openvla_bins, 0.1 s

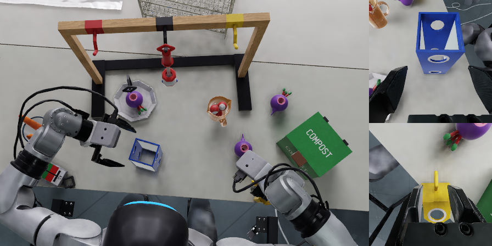R 184 152 846, -9 19 98, 68 -70 20, 32. L -141 59 834, 74 37 56, -28 93 -24, 80. Camera 927, 0 -25 -97

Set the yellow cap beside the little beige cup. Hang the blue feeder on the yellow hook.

128 128 134 130 129 126 99 132 130 131 128 128 128 255
